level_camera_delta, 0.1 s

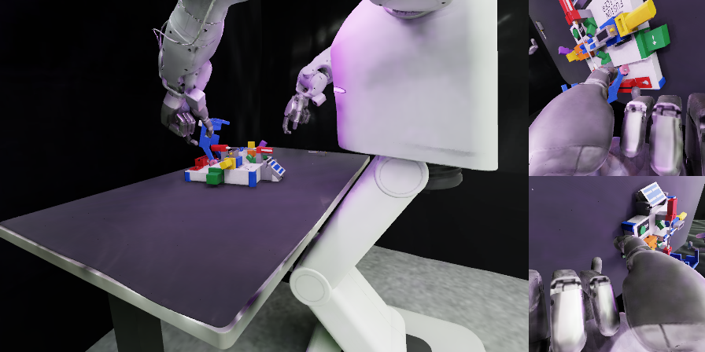R 115 105 1107, -6 79 -60, 31 -56 -77, 32, tips -40 -74 200, -36 -113 198, -18 -75 99, 1 -78 90, 19 -87 80. L -183 102 794, 48 83 29, -88 47 12, 35, tips -46 74 198, -44 118 199, -17 75 101, 3 76 93, 21 82 84. Camera 243, 0 26 97, 100 0 0

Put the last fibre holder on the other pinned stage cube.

R516500525497519498503t500499500i500501500 L500500500500500500501t500501500i500499500r500500500
